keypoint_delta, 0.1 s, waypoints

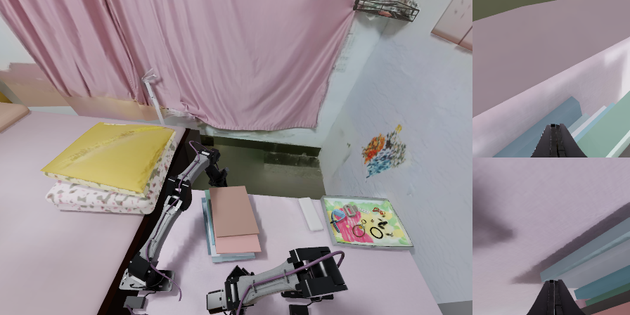R 57 858 152, 12 85 52, -78 -24 58, 0. L -28 881 564, 58 76 -29, 78 -62 -7, 0. Camera 924, 2 74 67, 100 -3 0

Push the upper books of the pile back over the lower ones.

R500502500503499499503499499 L504497492496499490496499489
